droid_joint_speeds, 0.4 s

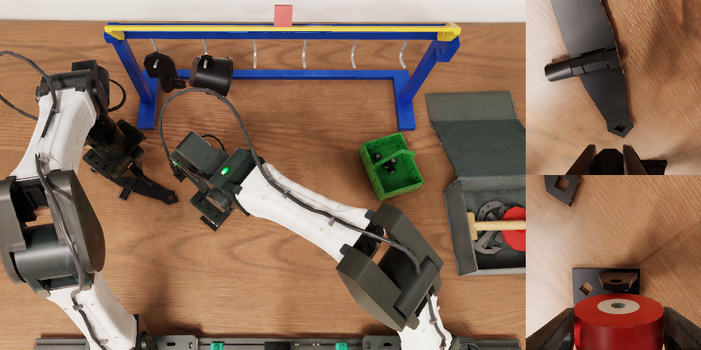R joints 54 120 93 -45 0 1, 287 118 82, 17 22 -96, 77 -63 0, 53. L joints 8 114 88 -71 7 -42, 344 285 91, -11 -14 -98, 79 -62 0, 15. Camera 42 35 898, 34 -1 -94, 0 -100 0

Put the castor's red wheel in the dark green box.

[-0.19, -0.54, -0.60, 0.00, 0.11, 0.02, 0.86, -0.05, -0.05, -0.05, 0.03, -0.02, 0.01, 1.00]
